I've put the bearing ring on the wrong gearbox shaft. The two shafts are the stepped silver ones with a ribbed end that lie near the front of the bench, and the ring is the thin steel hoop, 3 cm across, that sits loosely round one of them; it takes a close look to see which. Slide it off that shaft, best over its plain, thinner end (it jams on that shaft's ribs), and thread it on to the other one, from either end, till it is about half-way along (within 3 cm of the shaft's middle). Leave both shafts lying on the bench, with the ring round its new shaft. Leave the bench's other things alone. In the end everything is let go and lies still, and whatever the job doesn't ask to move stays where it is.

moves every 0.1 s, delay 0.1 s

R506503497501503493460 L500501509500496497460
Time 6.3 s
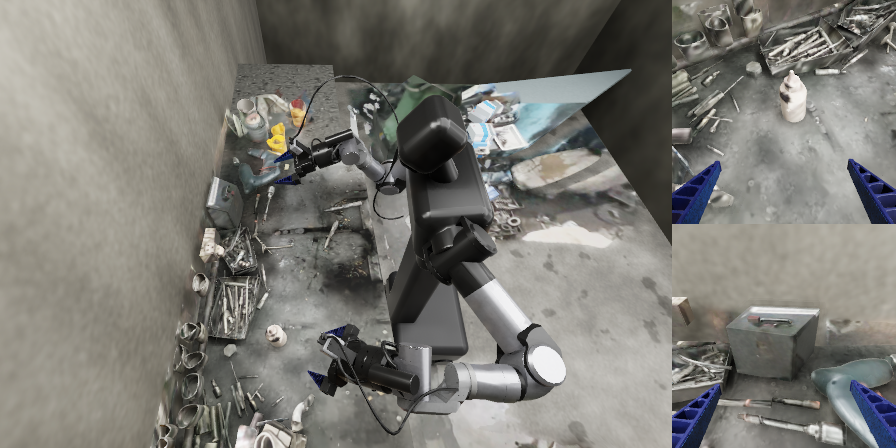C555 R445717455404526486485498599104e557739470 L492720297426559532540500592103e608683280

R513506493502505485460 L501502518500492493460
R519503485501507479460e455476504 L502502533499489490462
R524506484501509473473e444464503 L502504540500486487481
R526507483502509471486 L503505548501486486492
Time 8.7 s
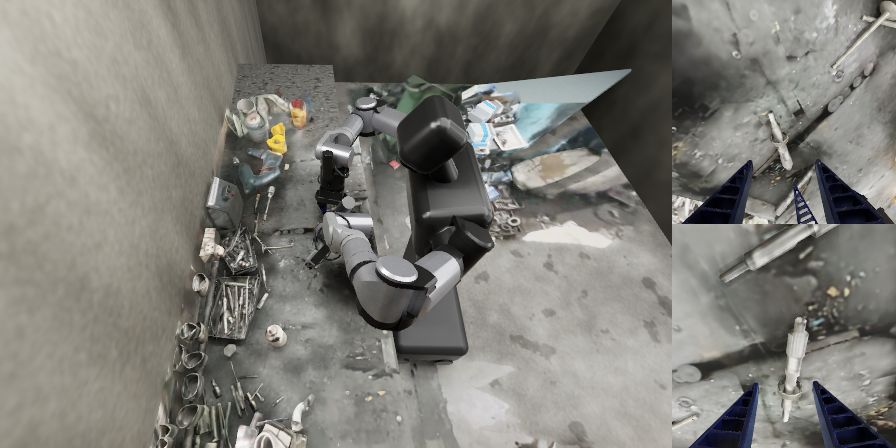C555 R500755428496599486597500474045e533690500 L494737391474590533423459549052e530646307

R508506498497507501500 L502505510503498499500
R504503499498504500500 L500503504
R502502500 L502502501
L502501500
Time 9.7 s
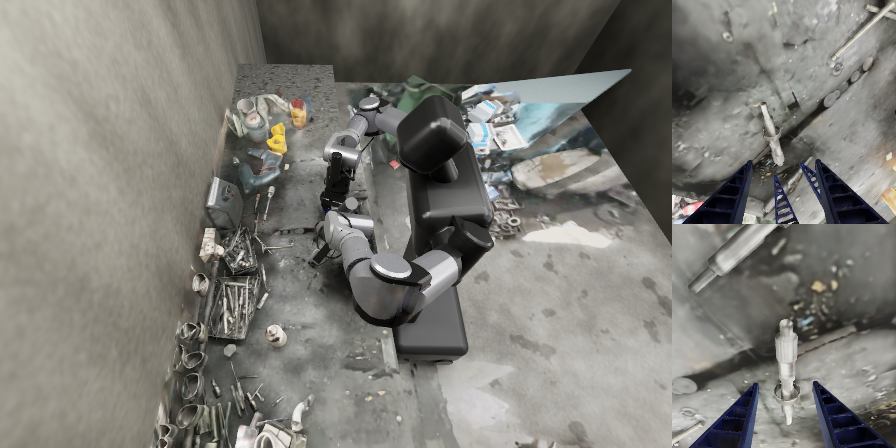C555 R502761428493598482593500464045e537693503 L494738394473589536421458545052e528647309

R502525500
R502520499
R502515499
R501508499
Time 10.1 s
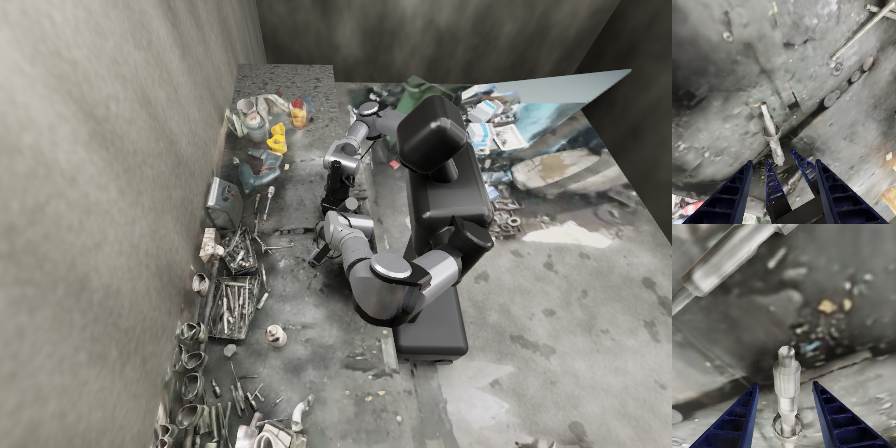C555 R502769428493598482593500464045e538697503 L495738394473589536421458545052e528647309

R501506499
R500503499
hold
hold
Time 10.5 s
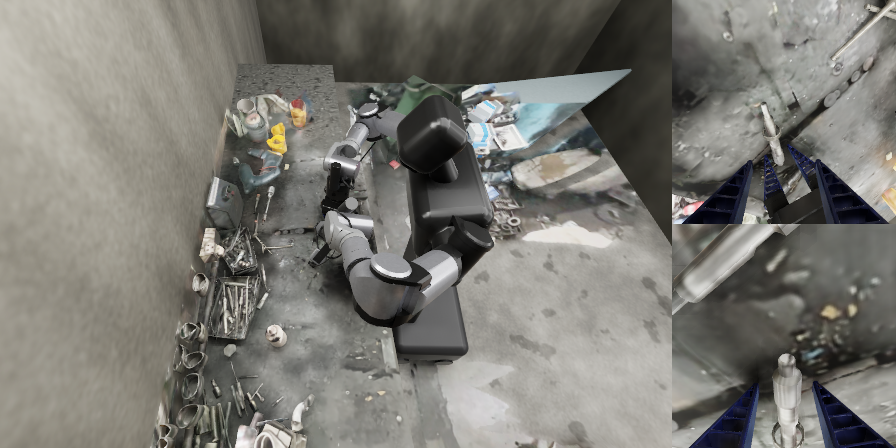C555 R502770428493598482593500464045e538698503 L495738394473589536421458545052e528647309

hold
R501501499500500500460
R501500499500500500460
R501500499500500500469
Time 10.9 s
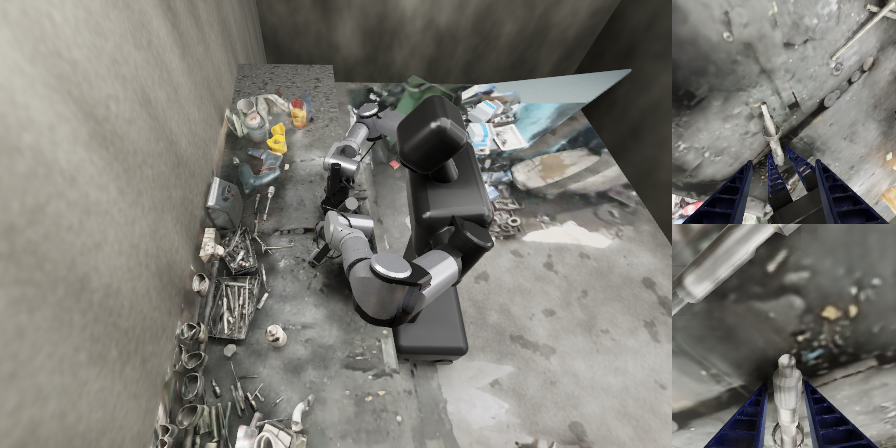C555 R502770428493598482593500464026e538698503 L495738394474589536421458545052e528647309

R500500499500500500480
R500500500500500500480
R500500500500500500480
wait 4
R500489500
R500479500
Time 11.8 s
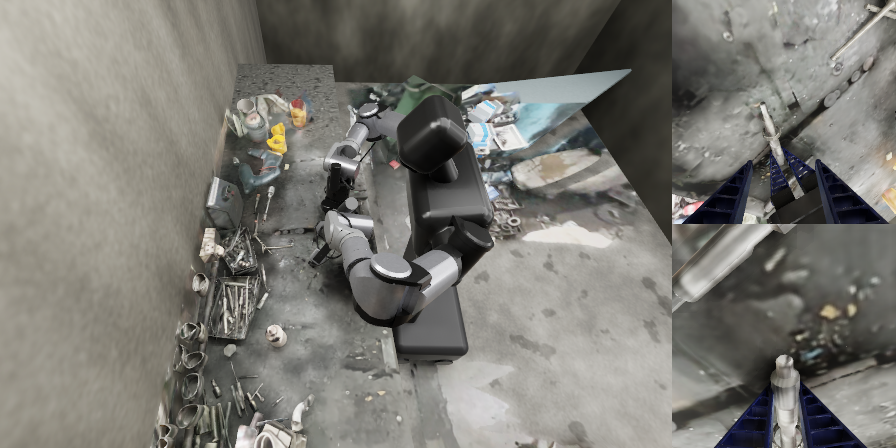C555 R503770428495598482593499464021e537697502 L495738394474589536421458545052e528647309

R495466493501503501490
R494461487501505501490
R494471478501506501490 L500508507
R494484477503509500490 L501516514
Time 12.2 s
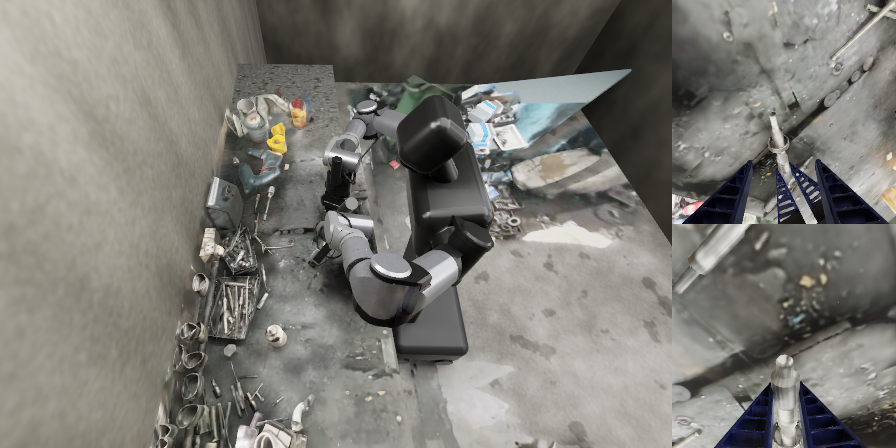C555 R503759425494599484591499459021e533693500 L495739395473589536421458545052e527647310

R495492482502507500490 L502520516
R495494488501504501490 L502519515
R496497495 L501514511
R497498497 L500509507
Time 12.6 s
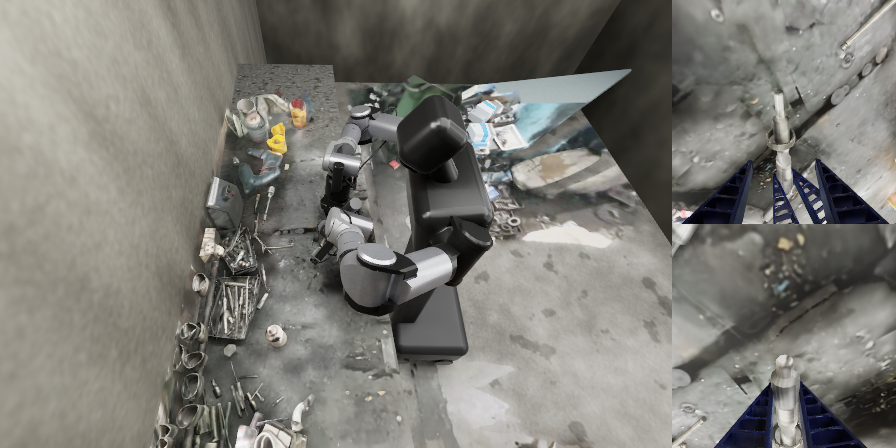C555 R502756418494599487587499451021e528693493 L496747402474589536421459545052e522650317

R497498500 L499504503
R498498499
R498498499
R498498499
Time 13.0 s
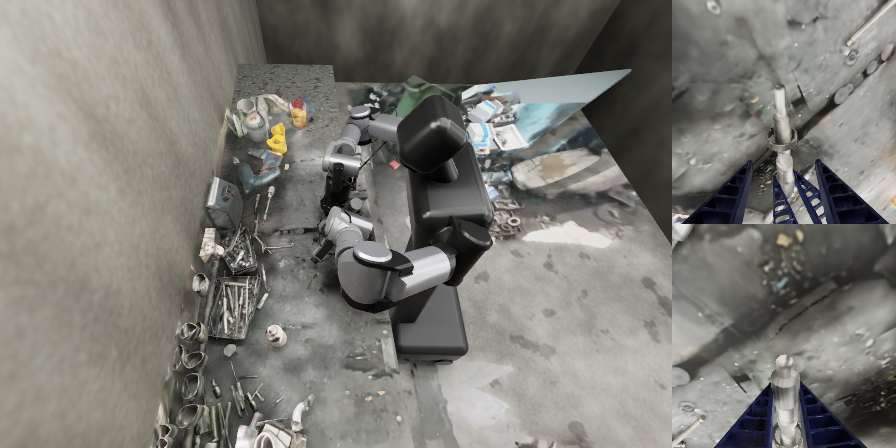C555 R502756418494599487587499450021e527693493 L496748402474589536421459545052e521651318

R498498499
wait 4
L497507502
L495514504
L495517504
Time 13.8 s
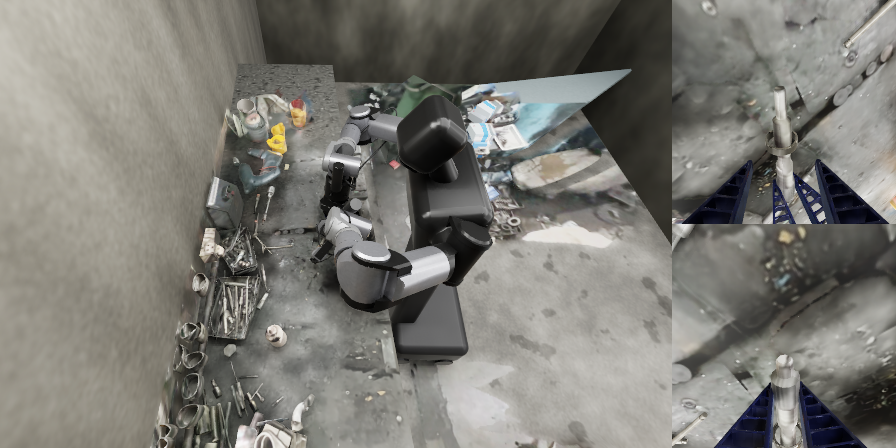C555 R501756418493599487587500451021e527693493 L494750403473589536421458545052e520653319

L495517504
L496513503
L498509502
L498505501
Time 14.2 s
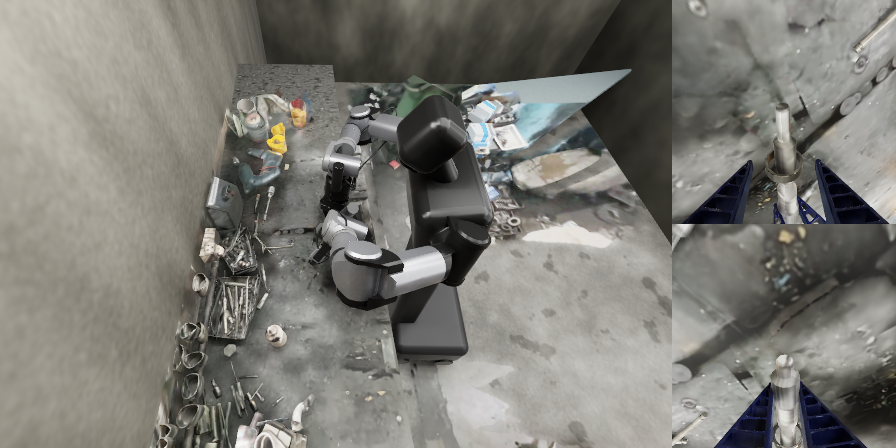C555 R501756418493599487587500450021e527693493 L493755404473589536421458545052e518656322

L499504501e498508497
Le499507497
hold
hold
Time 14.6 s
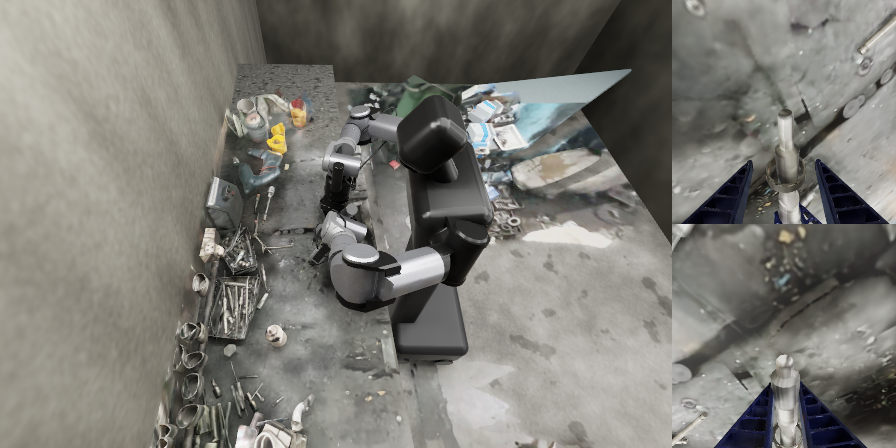C555 R501756418493599487587500450021e527693493 L493757405474590536421459545052e517659321

hold
hold
L500499499500500500460
L500498499500500500460
L500498500500500500461
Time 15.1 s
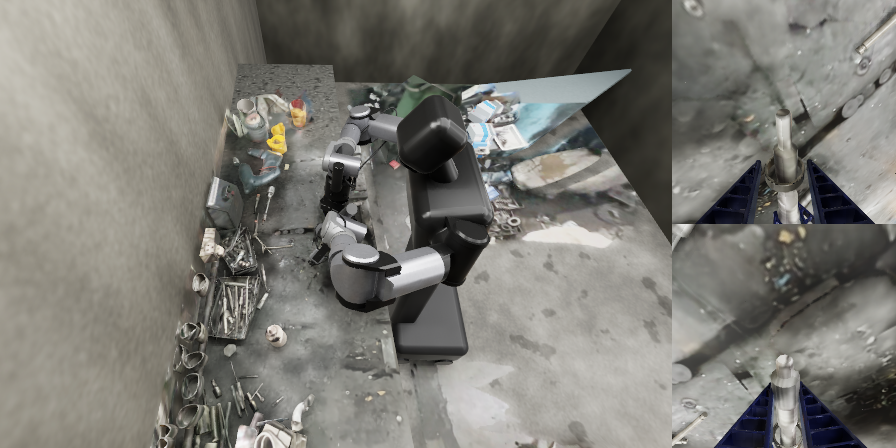C555 R501756418493599487587500450021e527693493 L492756405474589536421458545034e517658321

L501499500500500500471
L501499500500500499471
L501499500500500499471
L497498497
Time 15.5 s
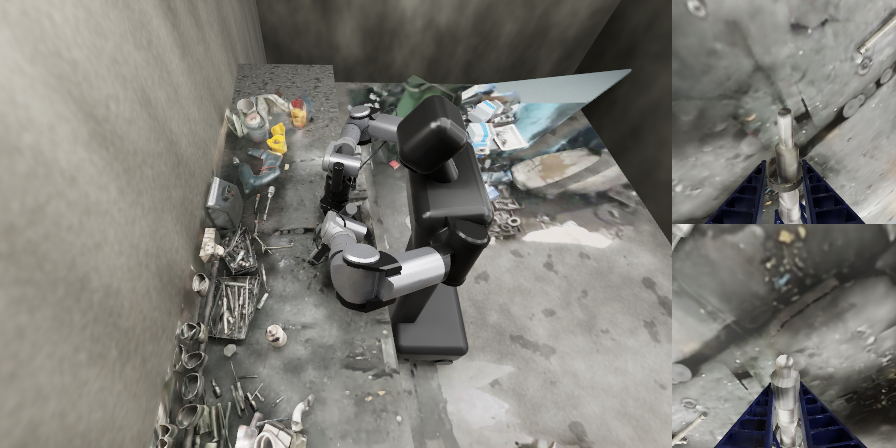C555 R501756418493599487587500450021e527693493 L493756405474590536421459545030e517658321

L496499494
L493500488e504504487
L491501483e505504484
Re499494501 L488501478
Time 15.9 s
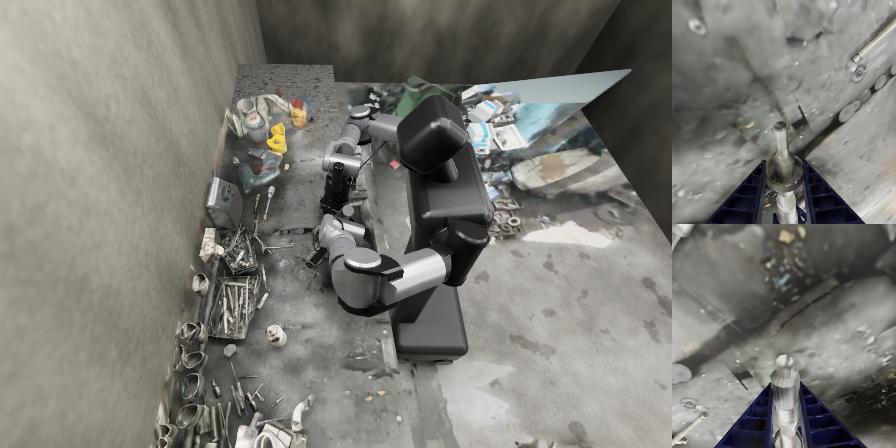C555 R501756418493599487587500450021e527693493 L490756400474590536421459546030e519658317

Re499494502 L487500476
R500501502 L485501474
L485501474
R503507515501493499490 L488501484501501501490
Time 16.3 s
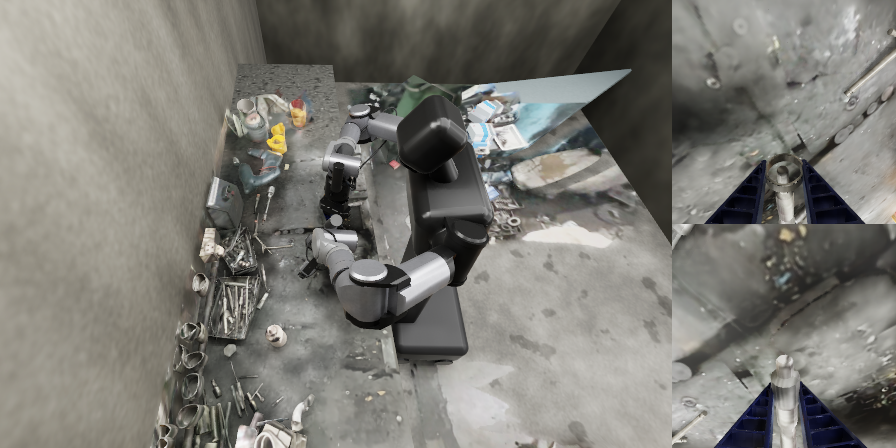C555 R501755418493599487587500451021e527692493 L485756392474590536421459546030e522659311

R505514529502486499490 L491500493502502502490
R505525527502490499490 L495498511506510507490
R505533516500495499490 L495497524510517511490
R504530507 L499498524509516510490
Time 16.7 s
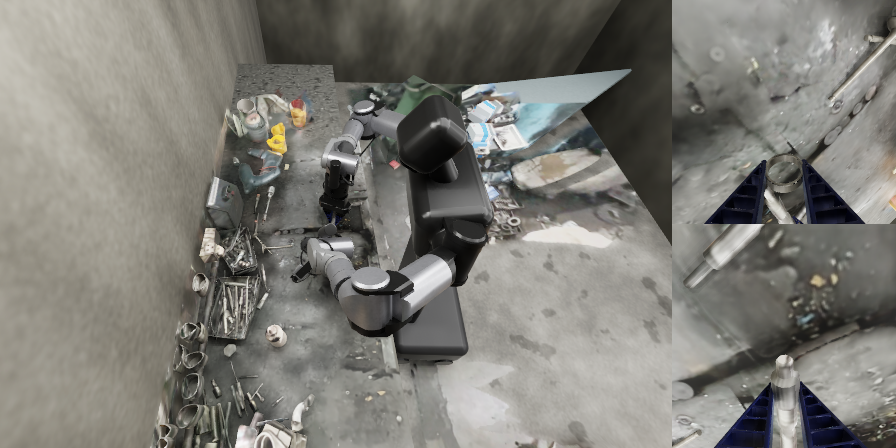C555 R502762426494599488593501464021e532692499 L481755392471585545430449551030e523660308

R503523504 L498499518507511508490
R502514500 L500499514504508505490
R503509500 L500500509503505502490
R501504499 L500500505
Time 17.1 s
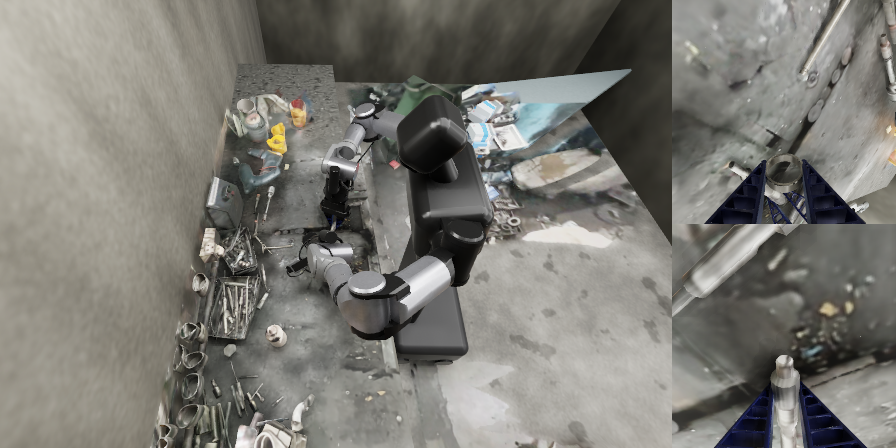C555 R502770428495599488593500464021e534696500 L480754399470577556445438556030e522663307

R502503499
R502502499
R502502499
R502502499
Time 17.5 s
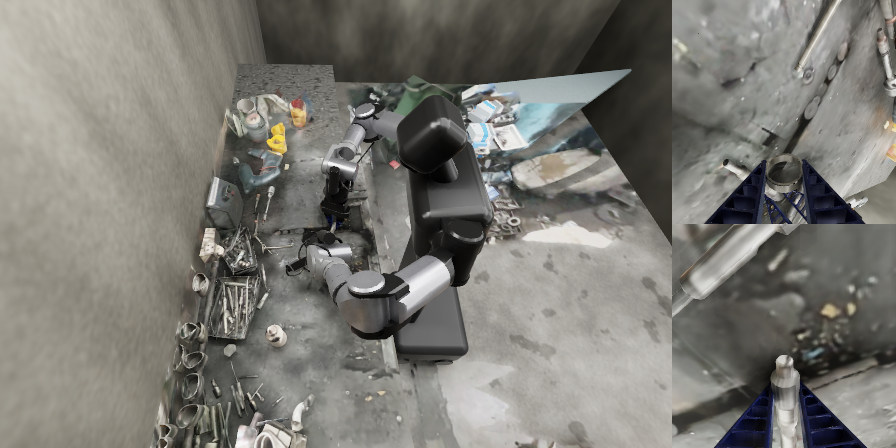C555 R502770428495599488593500464021e534696500 L480754400471577557446437556030e522664308

R501502499
hold
hold
R501500500500500500524
R500500500500500500524
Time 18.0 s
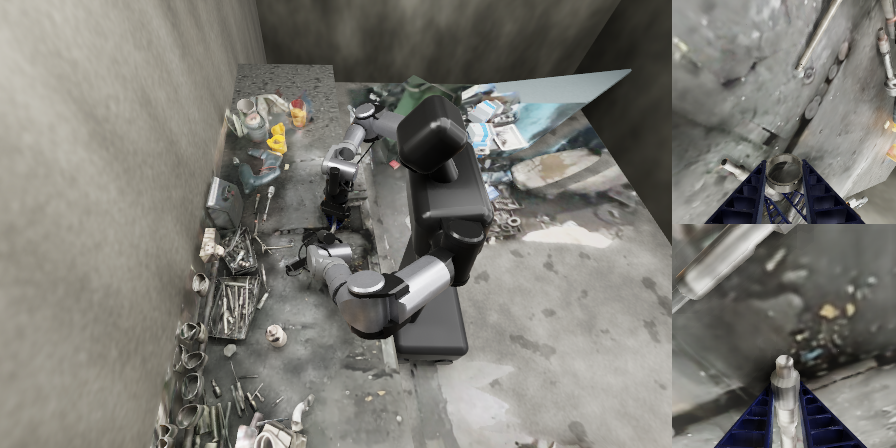C555 R502771428495599488593500464023e534696500 L480754400471577557446437556030e522664308

R500500500500500500519
hold
hold
hold
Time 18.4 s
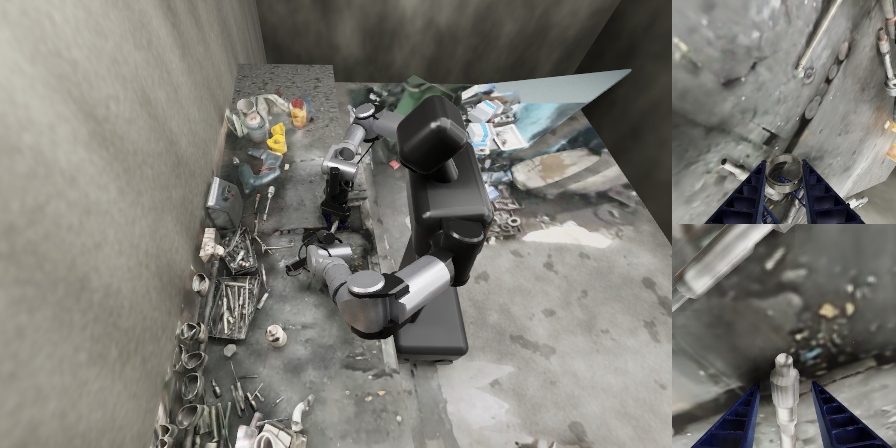C555 R502771427495599488593500464043e534696500 L480754400471577557446437556030e522664308

hold
R500492500
R500485500
R500473503501501500500
R502465507
R507474515501512501500
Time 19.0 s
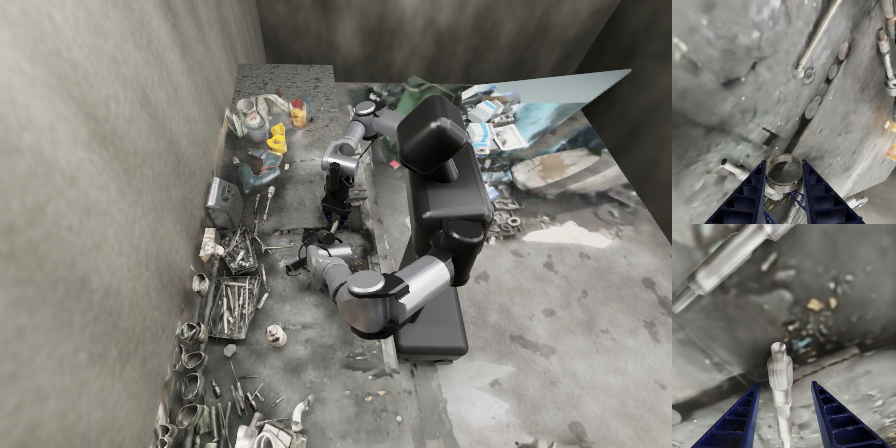C555 R504762429497599489593499463043e535692501 L480754400471577557446437556030e522664308

R512487522503522500500
R520497528503524498500
R520500529503524498500
R521502531503525498500e523497518
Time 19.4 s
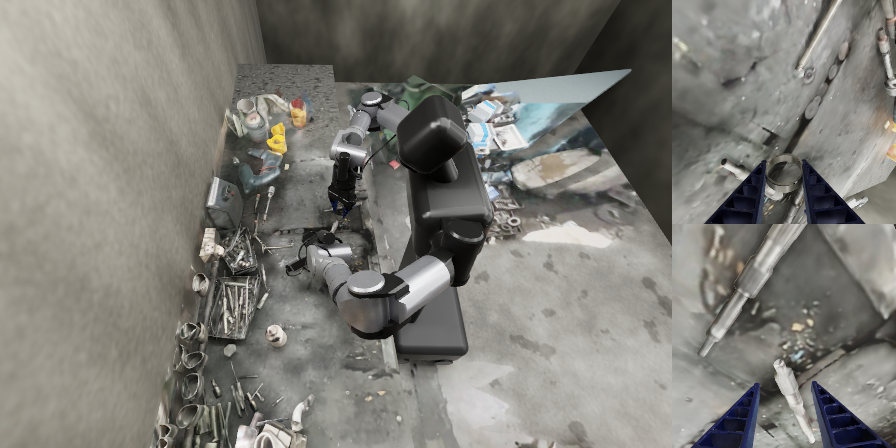C555 R510758439495600494574500433043e540687508 L480754400471577557446437556029e522664308

R522501530503525497500e524497517
R522501530502525497500
R521501530502525497500
R518501525501520497500
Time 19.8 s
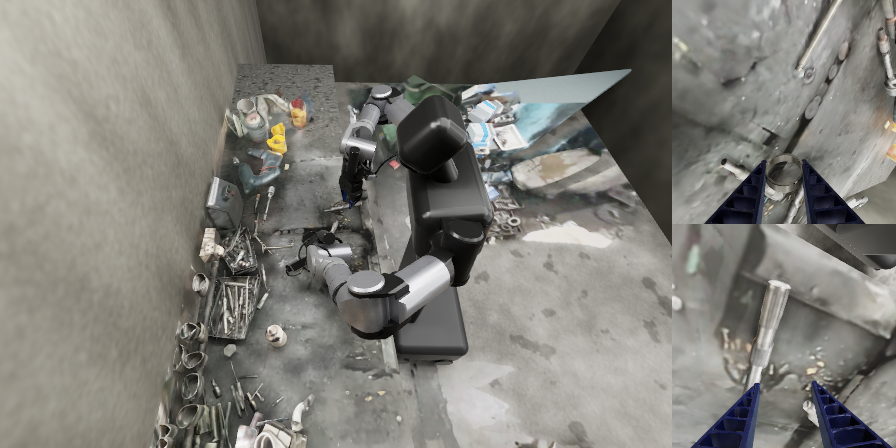C555 R517759450497600498548500412043e548685513 L480754400471577557446437556029e522664308

R515501519501515498500
R510501513501510498500
R507500508500506499500
R503500504
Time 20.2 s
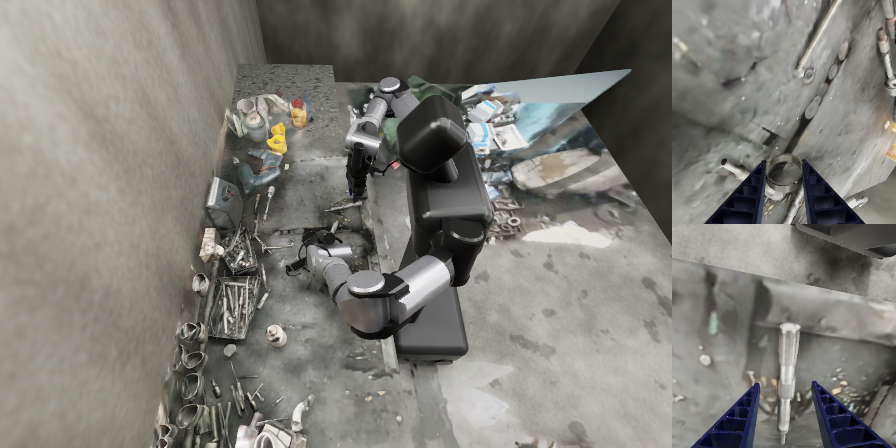C555 R522759457499600499529500404043e555680517 L480754400471577557446437556029e522664308

R502500501e501505500
Re499507499
hold
hold
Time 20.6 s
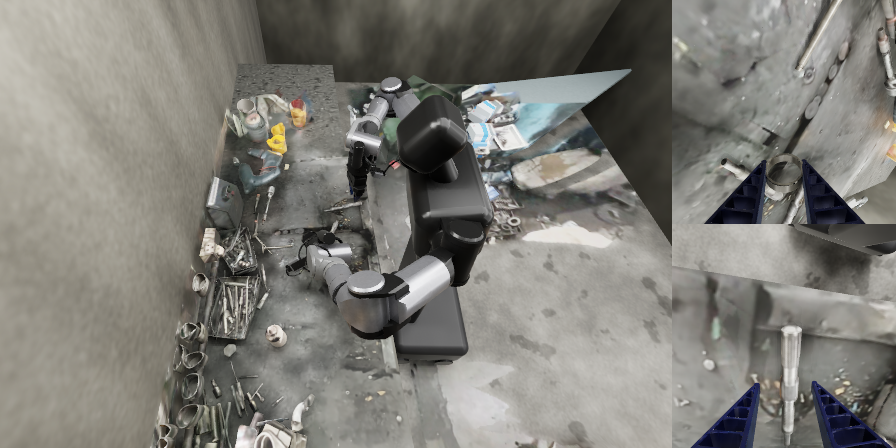C555 R522759458500600499528500404043e556681518 L480754400471577557446437556029e522664308

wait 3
R498508497500502500500
R497516494500505500500
R499521495500505499500
R500522498
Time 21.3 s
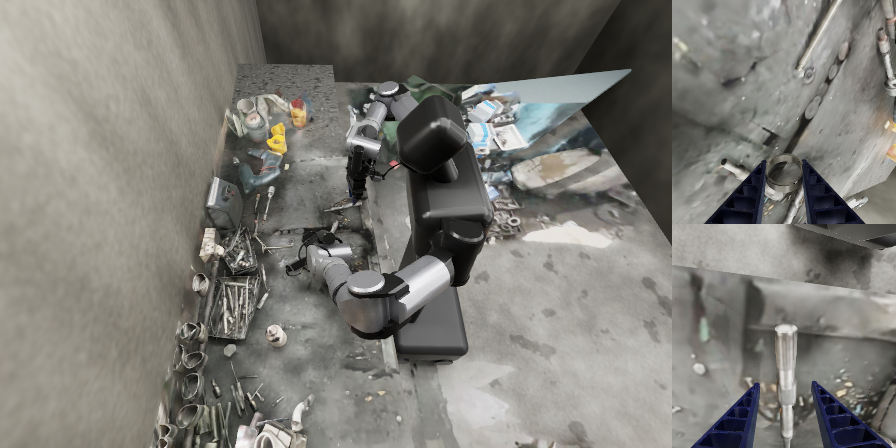C555 R521763456499600500524500403043e555685517 L480754400471577557446437556029e522664308

R501517500e503521497
R502512500e504519498
R501507500
R500504501
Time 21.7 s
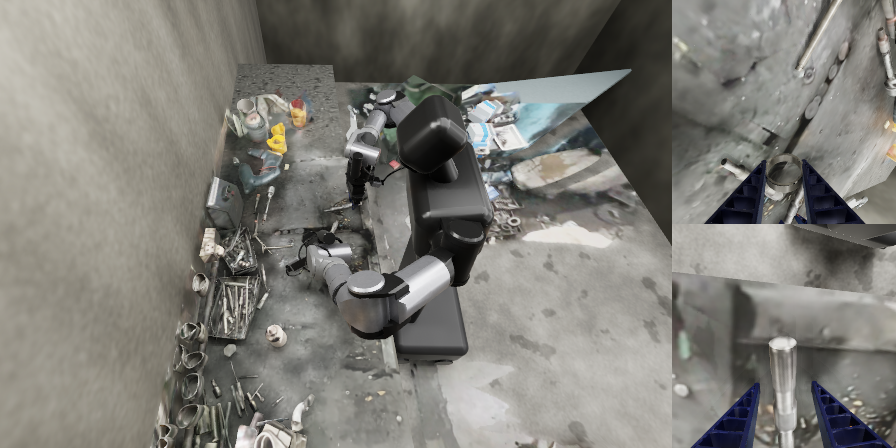C555 R521769456499600500523500403043e555692516 L480754400471577557446437556029e522664308

R500503501
R501503501e501506499
R501503501e501506499
R501503501
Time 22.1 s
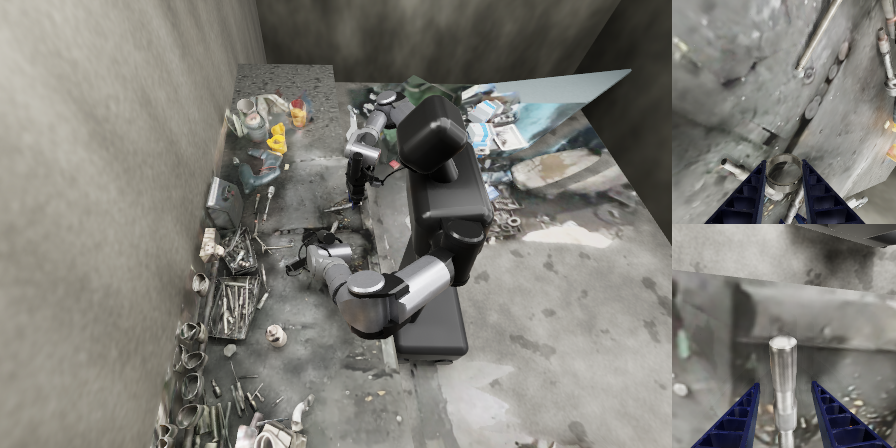C555 R521769456499600500523500403043e555693516 L480754400471577557446437556029e522664308

R501503501
R501503501
R501503501
R501503501
R503501501
R504499501
R506499502
R507500503
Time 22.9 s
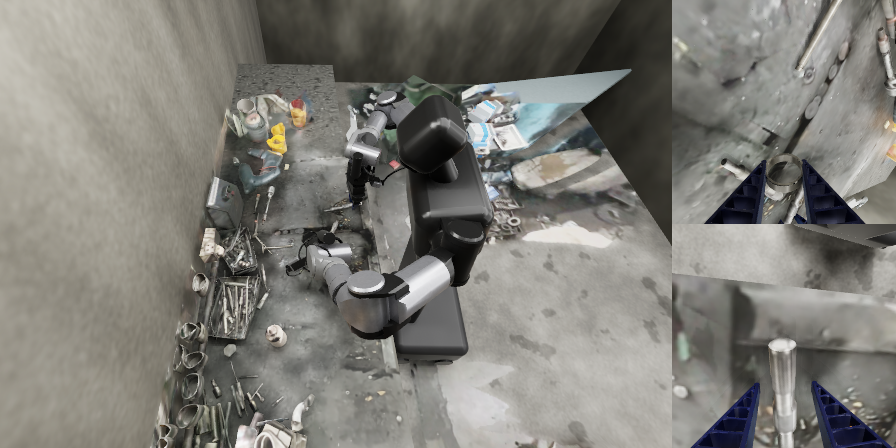C555 R522769456499600500523500403043e556693516 L480754400471577557446437556029e522664308

R505500502e505505501
R502500501e503506500
hold
hold
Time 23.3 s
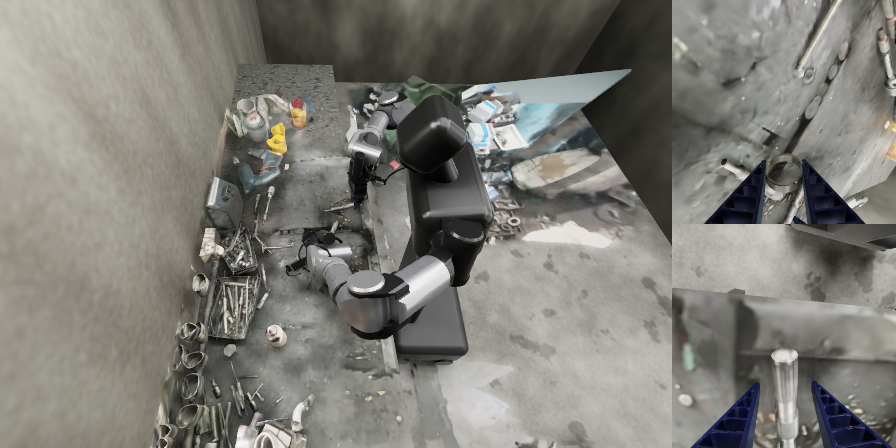C555 R523769457500600500523500403043e558694516 L480754400471577557446437556029e522664308

hold
R500499500500500500460
R500499500500500500460
R500499500500500500471
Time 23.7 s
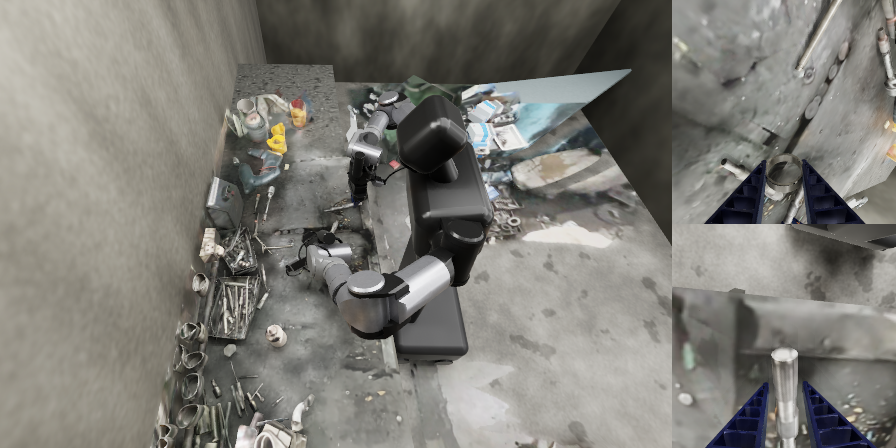C555 R523769457499600500523500403024e558694516 L480754400471577557446437556029e522664308

R500499500500500499481
R500500500500500500481
R499500501500500500481
R499484500
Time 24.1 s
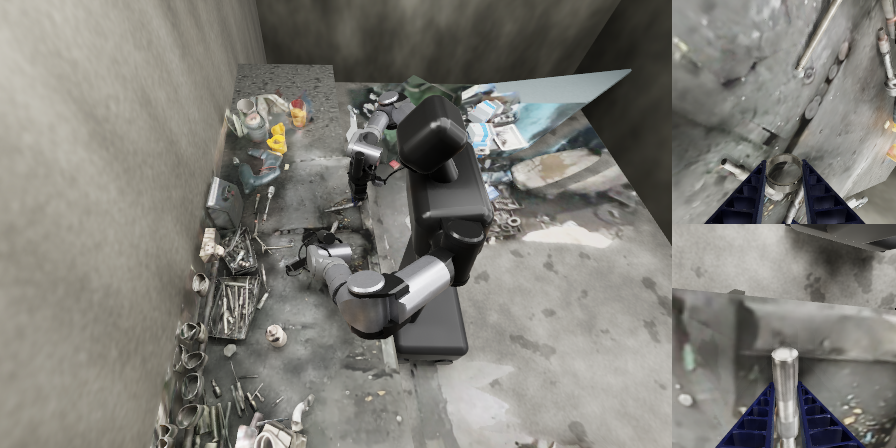C555 R523769456500600500523500403020e557693516 L480754400471577557446437556029e522664308

R500469500
R488465484500491503490
R482470468499482504490e463506481
R478481451498475504490
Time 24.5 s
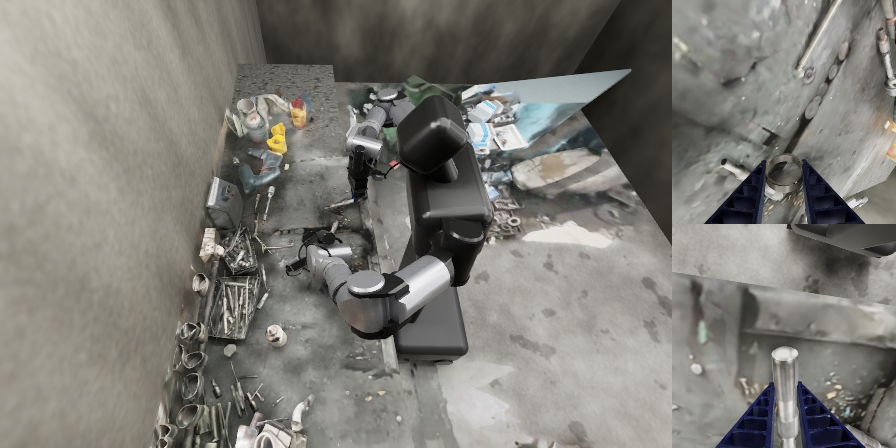C555 R522759453500600500531500405020e552691514 L480754400471577557446437556029e522664308

R476490447499472504490
R480495455499476503490e461499469 L504500504
R484496466499482502490e472489478 L508499507
R490497479500488501490 L512499510
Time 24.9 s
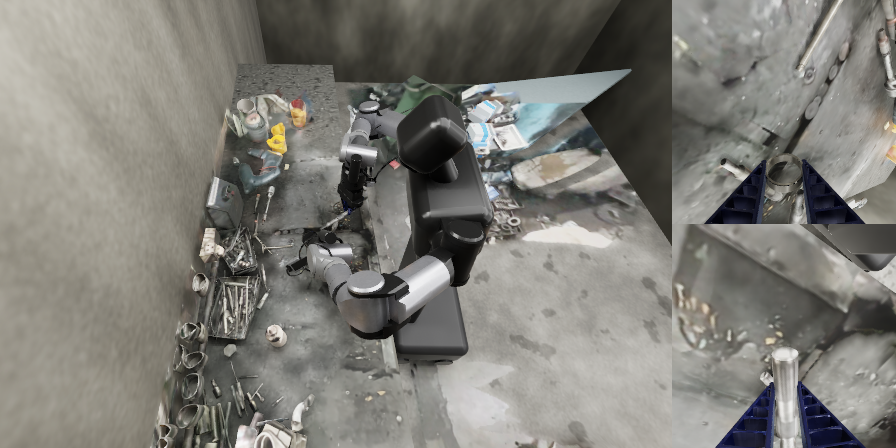C555 R514755433496600497564500424020e535694501 L481754401471577557445438556029e522664308

R493498485499493501490 L511499510
R496499494500497501490e494487498 L509500508
R498499497e496483501 L506499506
R498498501 L503499503
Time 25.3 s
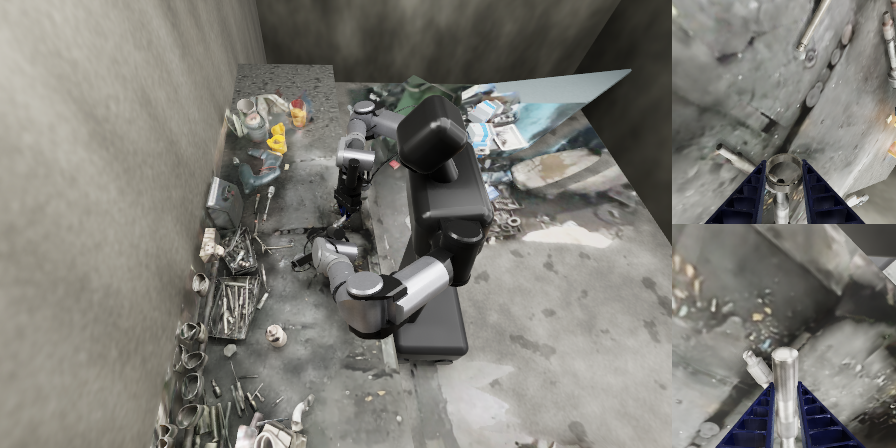C555 R513754429496600496569500428020e531691498 L485754404471577557445438556029e521666308

hold
hold
hold
L500503500
L500506500
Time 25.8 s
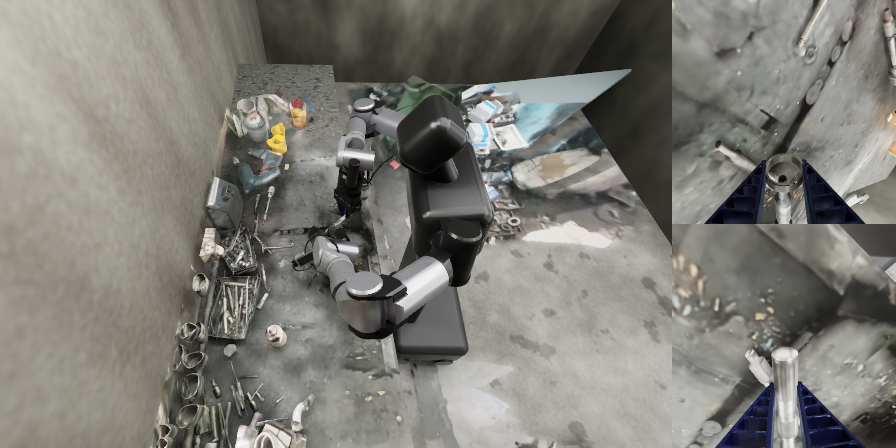C555 R512754429496600496569500428020e531689498 L485754404471577557446437556029e521666308

L502504503
L504500505
L507499507
L508500506
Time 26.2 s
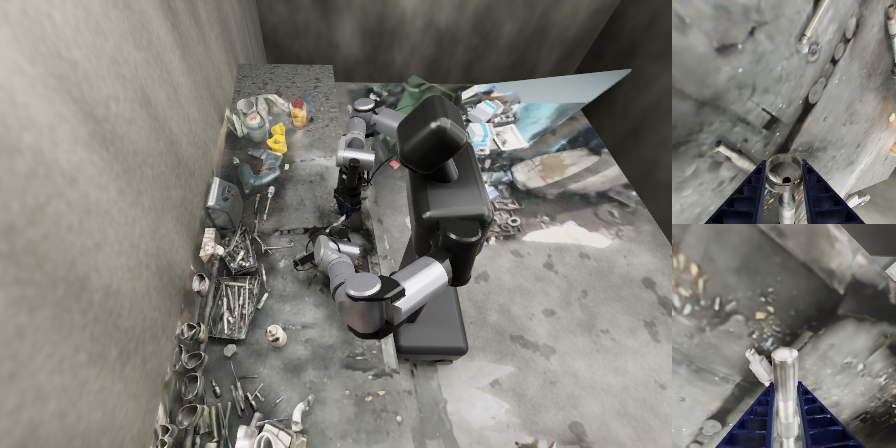C555 R512754429496600496569500428020e530689498 L486755406471577557446437556029e521668309

L510500509
L512500511
L516500515
L518499517
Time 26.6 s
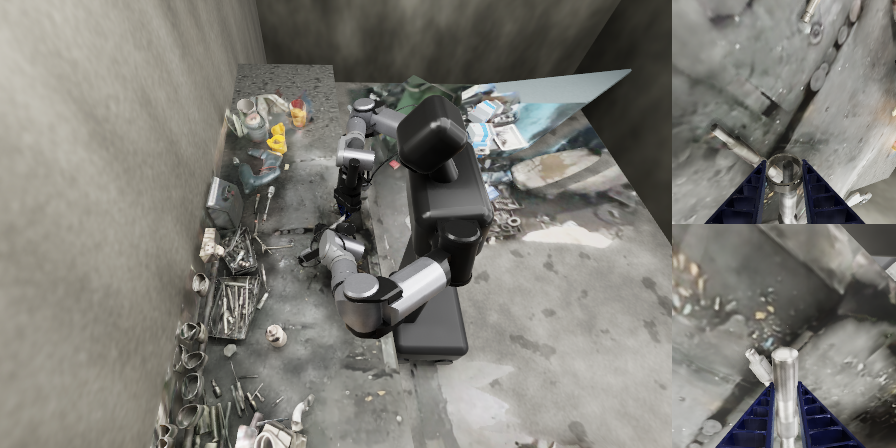C555 R512754429496600496569500428019e530689498 L491755410471577557445438556029e519671310

L520499518
L520499518
L516500515
L512499511
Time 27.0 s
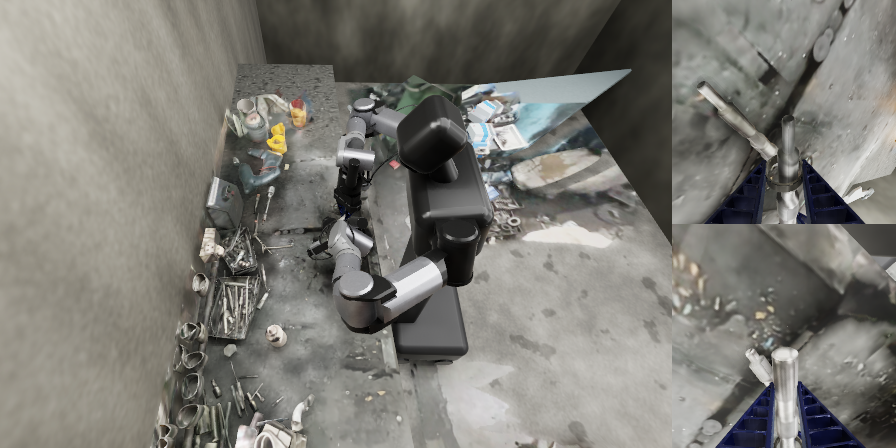C555 R512754429496600496569500428019e530689498 L498755417471577557446438556029e517675314

L507500507
L505500505
L503500502
hold
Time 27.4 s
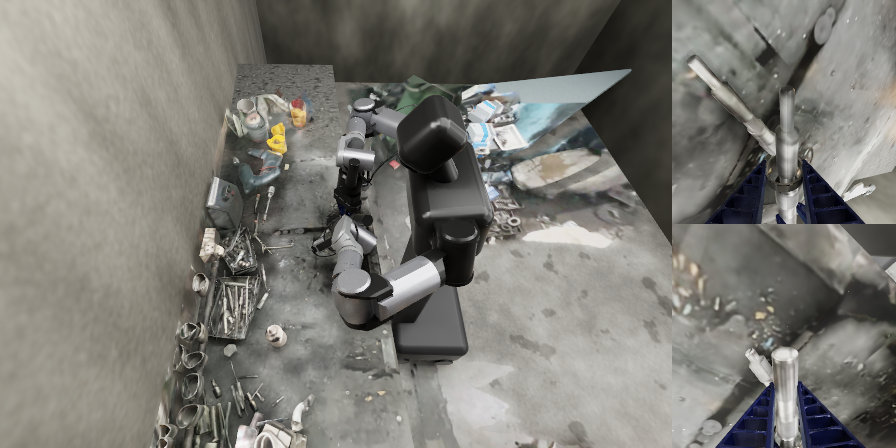C555 R512754429496600496569500428019e530689498 L500755419471577557446438556029e516676316

hold
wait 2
L500500500500500500523
L500500500500500500523
L500500500500500500520
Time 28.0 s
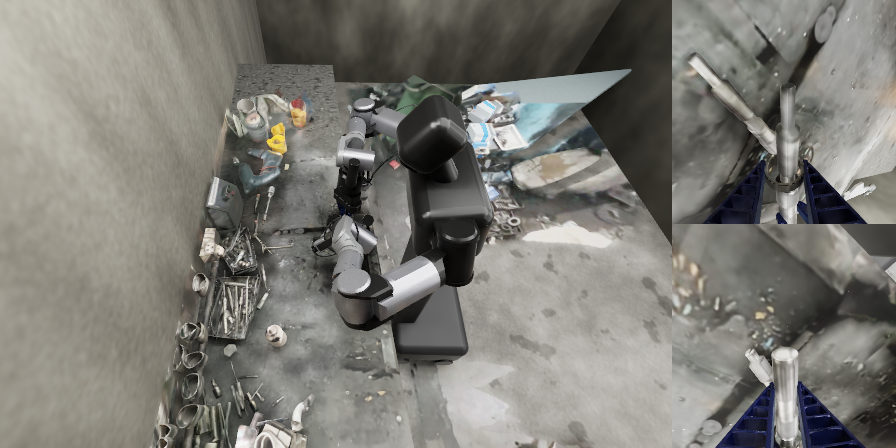C555 R512754429496600496569500428019e530689498 L500755419471577557446437556040e516676316

hold
hold
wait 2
L501494495
L503488490
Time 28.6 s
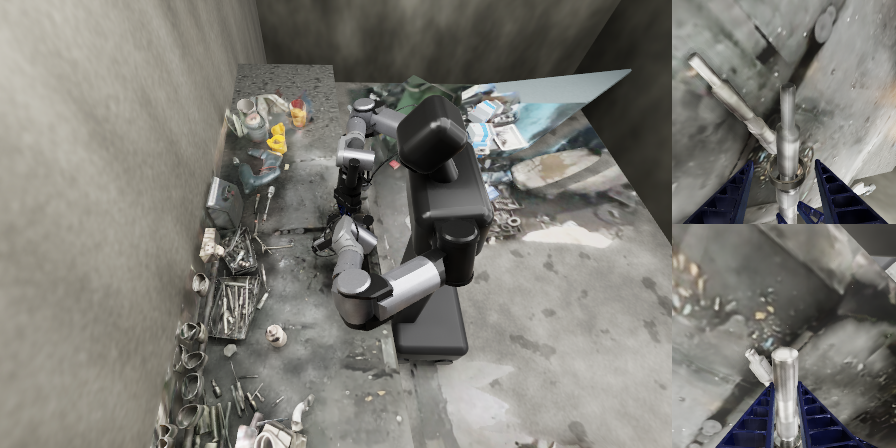C555 R512754429496600496569500428019e530689498 L501755419471577557446438556051e517675315

L499479479
Re500490502 L497473471
Re499488502 L476480462
L460490457
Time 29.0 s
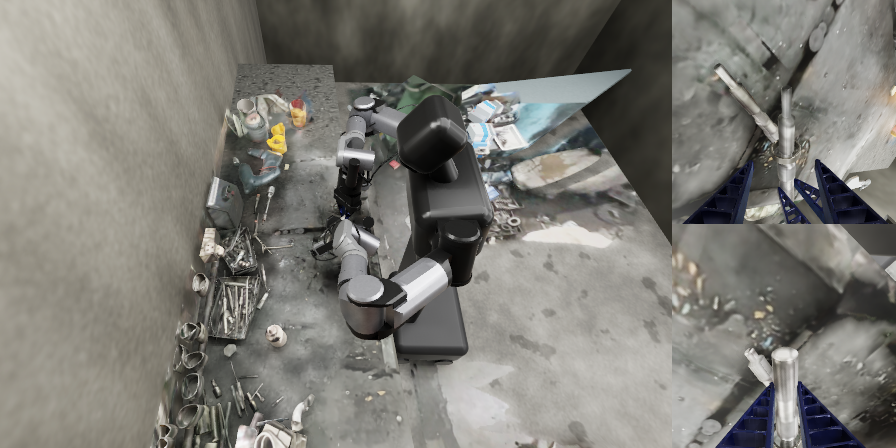C555 R512754429495600496569500428019e531688499 L500747410472577558446438557051e522667307

R505502511499506500490 L456495461
R510503523499513500490 L465496470
R517505539500520500490 L477497481
R521506546500525500490 L482497486
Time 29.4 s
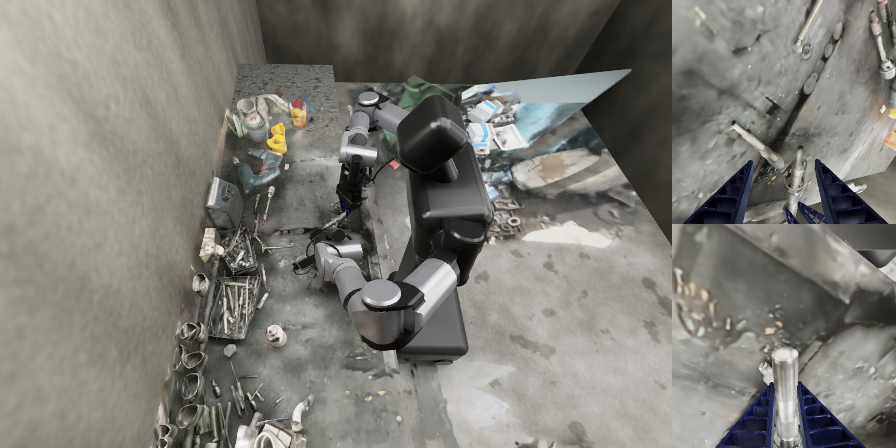C555 R514754436494600496559500419019e536685505 L487745396472577558446438557051e528660301

R523509549500526499490 L492498493
R522510546499526500490 L495499496
R516519530499516500490 L498500499
R511528515500506499490e519512507
